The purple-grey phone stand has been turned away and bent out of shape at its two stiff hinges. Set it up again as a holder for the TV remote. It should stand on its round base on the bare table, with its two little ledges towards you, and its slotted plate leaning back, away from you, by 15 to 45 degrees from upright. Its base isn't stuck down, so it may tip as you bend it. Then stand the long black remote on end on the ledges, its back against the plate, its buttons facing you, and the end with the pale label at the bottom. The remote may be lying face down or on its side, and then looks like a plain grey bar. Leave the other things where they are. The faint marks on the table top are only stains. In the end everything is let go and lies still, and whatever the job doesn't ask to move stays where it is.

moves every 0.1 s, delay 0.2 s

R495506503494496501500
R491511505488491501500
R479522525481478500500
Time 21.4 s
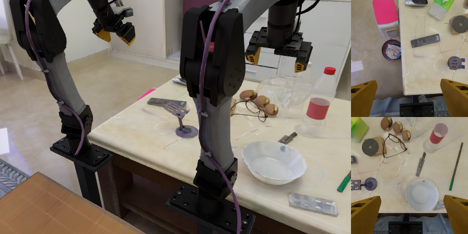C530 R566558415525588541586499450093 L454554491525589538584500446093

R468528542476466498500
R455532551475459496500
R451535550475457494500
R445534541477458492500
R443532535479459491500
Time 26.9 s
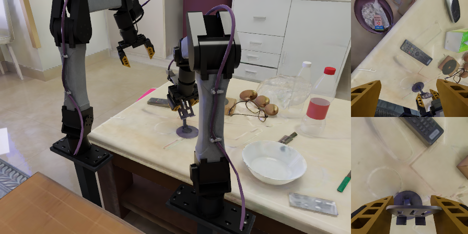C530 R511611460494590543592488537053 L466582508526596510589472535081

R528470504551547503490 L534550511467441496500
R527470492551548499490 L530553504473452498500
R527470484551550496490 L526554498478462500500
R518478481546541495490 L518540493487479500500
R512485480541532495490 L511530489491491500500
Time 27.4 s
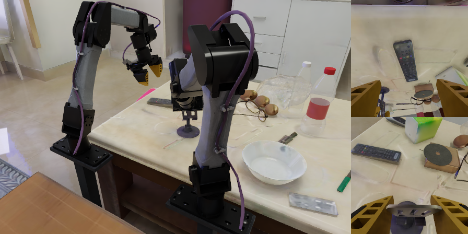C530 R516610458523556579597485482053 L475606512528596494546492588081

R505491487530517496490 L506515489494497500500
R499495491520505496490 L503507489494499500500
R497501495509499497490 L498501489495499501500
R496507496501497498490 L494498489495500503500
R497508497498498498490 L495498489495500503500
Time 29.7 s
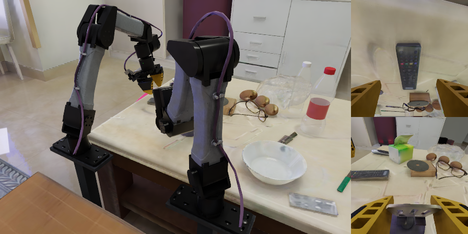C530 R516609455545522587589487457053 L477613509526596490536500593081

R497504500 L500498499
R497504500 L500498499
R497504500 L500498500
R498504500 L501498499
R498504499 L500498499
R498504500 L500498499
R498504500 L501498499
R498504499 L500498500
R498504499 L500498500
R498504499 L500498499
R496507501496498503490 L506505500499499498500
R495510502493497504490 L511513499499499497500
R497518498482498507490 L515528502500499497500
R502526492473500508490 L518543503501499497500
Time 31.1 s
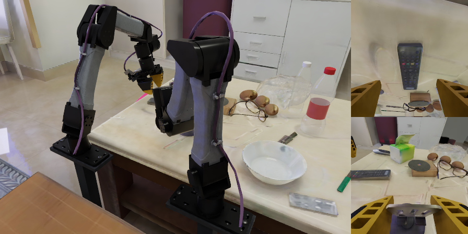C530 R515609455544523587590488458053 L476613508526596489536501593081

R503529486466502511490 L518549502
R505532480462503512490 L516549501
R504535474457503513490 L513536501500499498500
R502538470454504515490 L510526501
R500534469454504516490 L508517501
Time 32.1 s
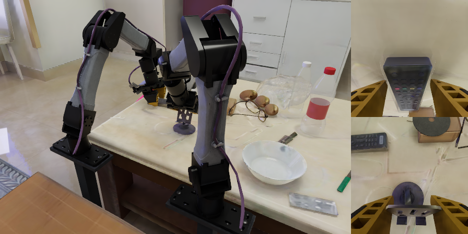C530 R512612454527582550592494461052 L480628508527596490535500594054

R507515489493501496490 L502508498499500500460
R507515489493501496490 L499505500499500501460
R509512491495500494490 L499505500
R510509493497500493490 L499505499
R510509493497500493490 L500505499
R510509493497500493490 L500505499
R510509493497500493490 L500505499
R510509493497500493490 L500505499
R509509493497500493490 L500505499
R509509493497500494490 L500505499
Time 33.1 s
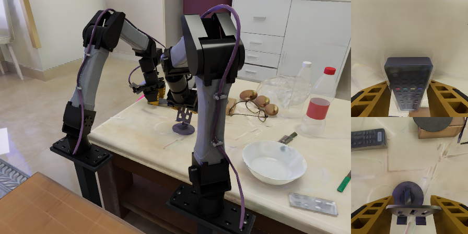C530 R511612454525585547591495460052 L480628508527596490535500594047

R509509493497500494490 L500505499
R509509493497500494490 L500505499
R509509493497500495490 L500505499
R510509493497501495490 L500505499
R509509493496501495490 L500504499
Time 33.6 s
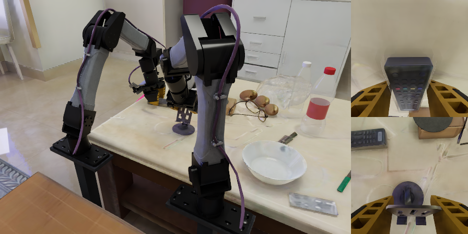C530 R511612454526584547592494460052 L480628508527596490535500594047

R508509493496500495490 L500504499
R509508493497500495490 L500504499
R509509493496500495539 L501495496498500500490
R509509493496500495539 L502485493497500500490
R509507491495501495532 L500464490496501501490
R507496497499501496500 L498444489496501502490
R505474493502502494500 L503428490506508504490
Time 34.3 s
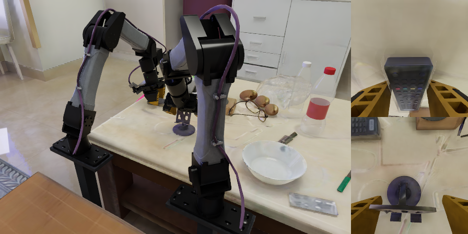C530 R512616449528587541592489461090 L480627507525596488535502594047

R503457486503502491500 L508420488514515506490
R503438480503502494500 L521413479526525505490
R503422480504502498500 L533406476536533503490
R529421492503503504500 L535403468539536500490
R551431498500502508500 L533403467540535499490
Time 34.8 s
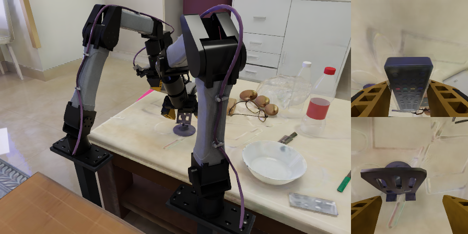C530 R511611441530589533592483464090 L486607504518598495549496587047

R570441496499502509500 L524404465538532497490
R573443492500499508500 L518405464538530496490
R563441484504496506500 L512406462538528494490
R558438481507495504500 L510406462539527493490
R542447484508495499500 L506431466542529501490
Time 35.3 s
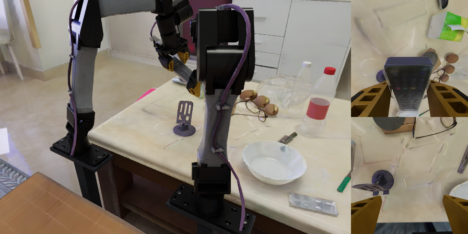C530 R533590437521594527588493454090 L502576487524594525582466547047

R530457490508495496500 L504456471545529509490
R515470499508495493500 L500484474548530518490
R509476505508497492500 L499499477550530524490
R509477511510499492500 L501502483544526519490
R510477515511501492500 L504499487537523511490
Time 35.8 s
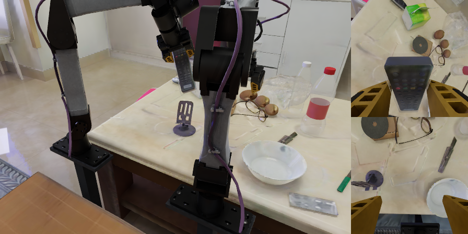C530 R546580431517595527589497454090 L506564467528582550596473490047

R511476514511501492500 L512507498518515499490
R511476514511501492500 L519518504503510492490
R511476514511501492500 L521517509497504489490
R511477514511501492500 L519516510496502489490
R511477514511501492500 L515505508499501491490
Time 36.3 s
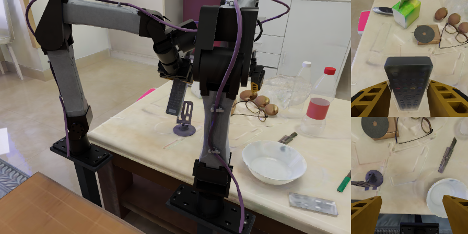C530 R546580430517595527589497454090 L508577459527575560591501459047

R511476514511501492500 L511498506501501493490
R511476514511501492500 L508492505502501493490
R511476514511501492500 L507490505502500493490
R511476514511501492500 L505484505503499492490
R511477514511501492500 L502479506504499492490
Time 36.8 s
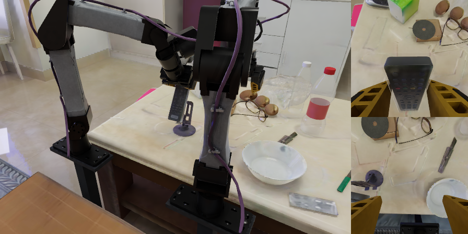C530 R546580430517595527589497454090 L509583460527577558591499458047

R510479513511501492500 L502480506504499492490
R508483509508501494500 L502480506504499492490
R506486506507501495500 L502480506504499492490
R506487506506500495500 L502480506504499492490
R506487506506500495500 L502480506504499492490
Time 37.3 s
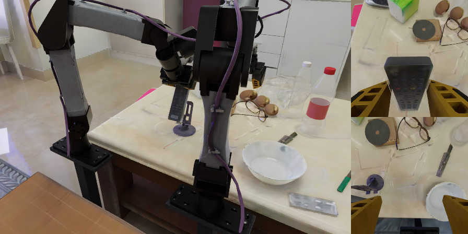C530 R548577433520593531589496454090 L509583460527577558591499458047

R505487505506500496500 L502480506504499492490
R505487505506500496500 L503483505504499492490
R505487505506500496500 L503489505503499495490
R505487505506500496500 L503496503501499497490
R505487505506500496500 L502500502
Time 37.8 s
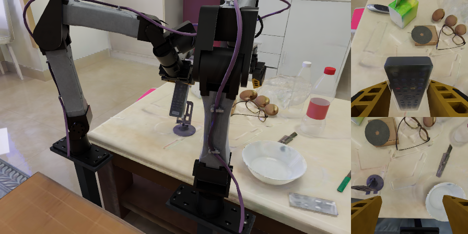C530 R548577433520593531588496454090 L509578461532574560591495458047

R505488505505500496500 L502501502
R504492504504500497500 L502500502
R503496502 L502501502
R502500501 L502500502
L502501502
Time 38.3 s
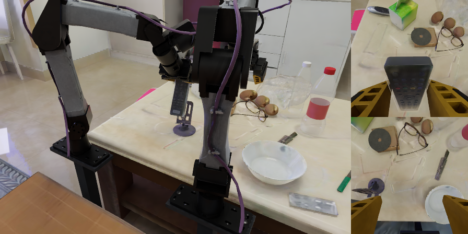C530 R549574434523591535588496453090 L509577461532573560591494459047

L502501502
L502501502
L502501502
L502501501
L502501501
L501501500
hold
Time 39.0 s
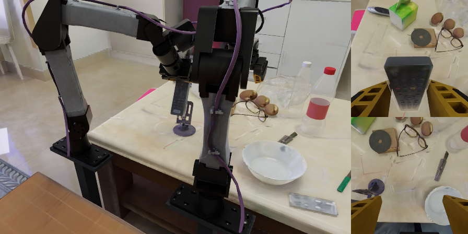C530 R549574435524590536588496453090 L510577462532573560591493459047

R500502499
R499502499 L504506503502499500490
R499502499 L506510506505498500490
R500502499 L510517506506497498490
R500502499 L513525504507496497490
R500502499 L512528504504497499490
R499502499 L510528506501498501490
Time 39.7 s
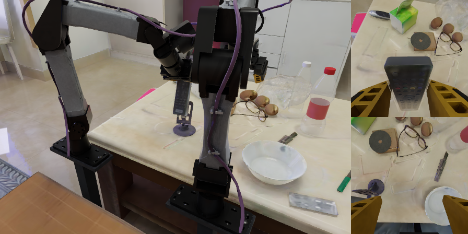C530 R549574435524590536588495453090 L511577463533570563591492460047

R499502499 L508524501498501502490
R499502499 L506521497496503503490
R500502499 L504519496496503503490
R500502499 L503518496496502504490
R500502499 L501513495496502504490
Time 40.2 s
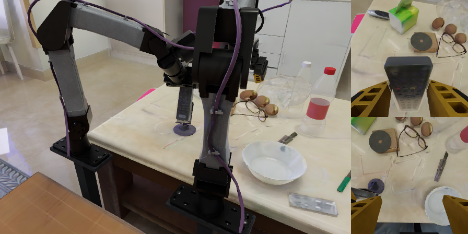C530 R549574435524590536588495453090 L513583464533568566592492461047

L499509495497501503490
R499502499 L499509495497501503490
R499502499 L499509495497501503490
R500502499 L500509495497501503490
R500502499 L499509495497501503490
R500502499 L499509495497501503490
R499502499 L499509495497501503490
L500509495497501503490
L500509495497501503490
R500502499 L500509495497501503490
R500502499 L500508495497501503490
L500509495497501503490
L500508496497501503490
L501507496497501502490
L501507497498501502490
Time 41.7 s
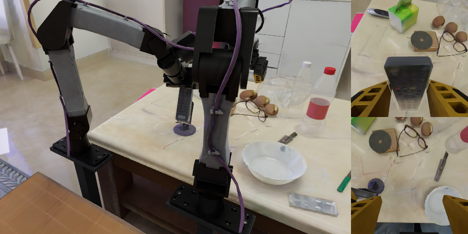C530 R549574435524590536588495453090 L513584464533568565592493461047

L501506497
L501506497
L501506497
L501506497
L501506497
L501506497
L500505498
L500503499
hold
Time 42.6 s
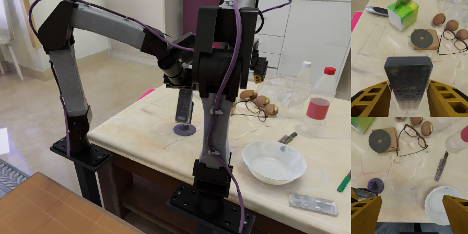C530 R549574434524590536588495453090 L513585464532570564592494461047

hold
L500501499499500500531
L500501499499500500531
L500501500499500500528
hold
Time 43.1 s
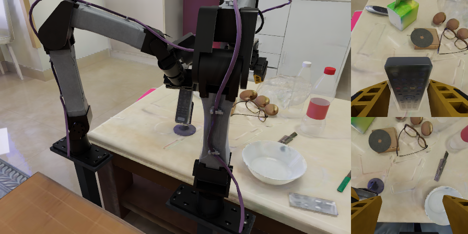C530 R549574434524590536588495453090 L513585464532570564592494460062

hold
hold
hold
hold
hold
L496494498501499500500
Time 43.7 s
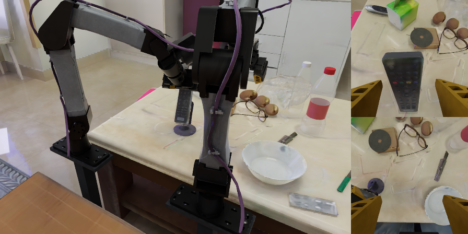C530 R549574434524590536588495453090 L513585463533570563592494460077

L493488496502498501500
L482476486503497502500
L474463476504496503500
L469452469505497501500
L464446470505496500500
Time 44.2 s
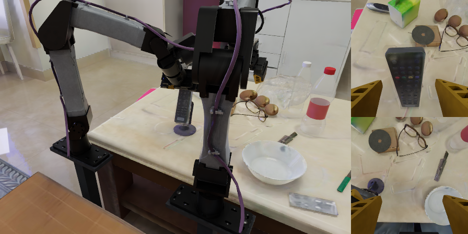C530 R549574434524590536588495453090 L511584461530572563592496460077

L472457482504496498500
L481471492503496498500
L489486501503496499500
L494491502503497498500
L499495502502499498500
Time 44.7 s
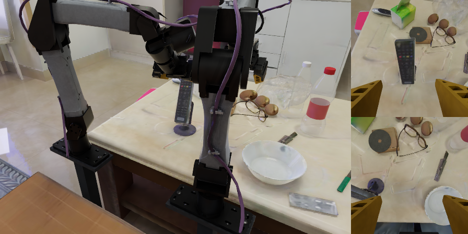C530 R549574434524590536588495453090 L506571450532571563592494460077

L502499501
L501499501
hold
hold
hold
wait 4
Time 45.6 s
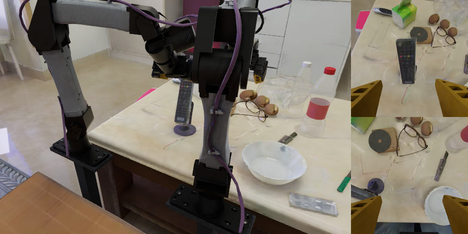C530 R549574434524590536588495453090 L506571450532571563592493461077

hold
hold
hold
hold
hold
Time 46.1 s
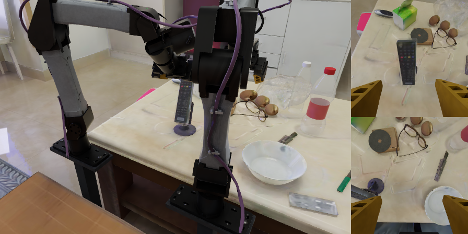C530 R549574434524590536588495453090 L506571450532570564592494461077

hold
hold
hold
hold
hold
